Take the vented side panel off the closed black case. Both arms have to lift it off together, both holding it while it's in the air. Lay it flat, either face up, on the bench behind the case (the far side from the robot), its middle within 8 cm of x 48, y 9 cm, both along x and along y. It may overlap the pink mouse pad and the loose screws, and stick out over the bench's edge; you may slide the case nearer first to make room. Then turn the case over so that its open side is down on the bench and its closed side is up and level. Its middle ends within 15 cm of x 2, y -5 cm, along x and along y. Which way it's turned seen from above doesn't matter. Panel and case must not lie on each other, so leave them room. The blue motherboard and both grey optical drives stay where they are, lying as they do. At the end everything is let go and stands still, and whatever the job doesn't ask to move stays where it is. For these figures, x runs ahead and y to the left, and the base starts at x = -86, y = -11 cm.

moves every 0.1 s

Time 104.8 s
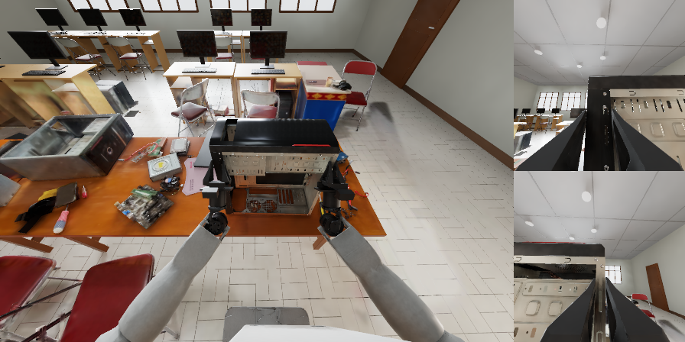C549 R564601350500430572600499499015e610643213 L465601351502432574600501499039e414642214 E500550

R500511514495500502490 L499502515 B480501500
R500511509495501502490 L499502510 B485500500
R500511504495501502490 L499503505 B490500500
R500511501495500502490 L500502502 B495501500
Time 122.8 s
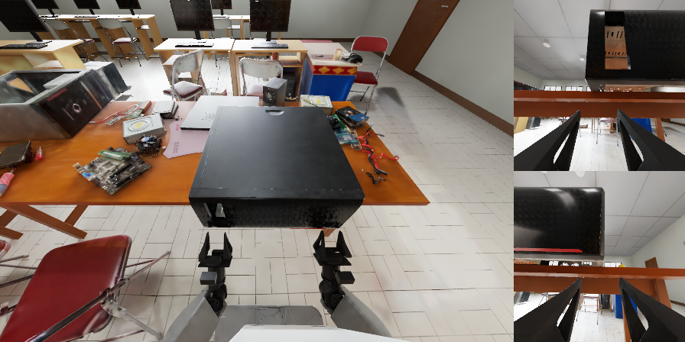C549 R561637303498429571600499501058e612636176 L464641302500434575600500499057e414635174 E500550

R501515495495501501500 L500504497
R501515495495501502500 L500502498
R501515495495501502500
R501514495495501501500
R501514495495501501500
R501515495495501502500
R501515495495501502500
R501514495495501501500
R501514495495501501500
R501514495495501501500
R501515495495501502500
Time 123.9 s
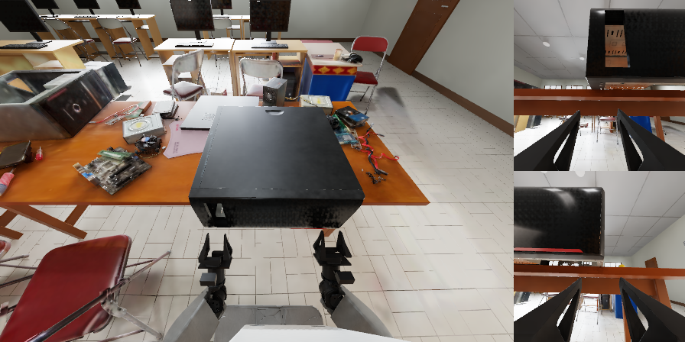C549 R562638303499430571600499501058e612636176 L463642302500435576600500499057e414635174 E500550

R501515495495501502500
R500511496496501501500
R501509497497501500500
R501510497497501500500
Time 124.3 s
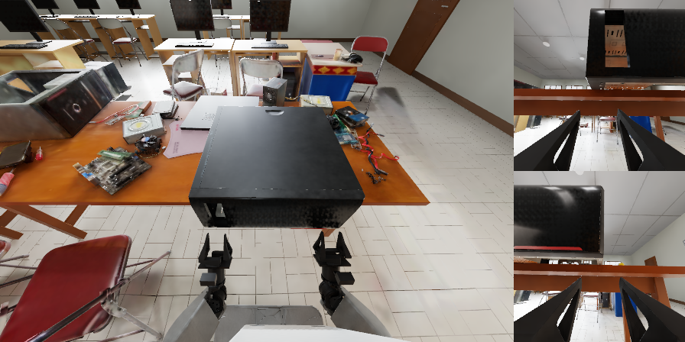C549 R562639302499430572600499501058e612636176 L463642302500435576600500499057e414635174 E500550

done
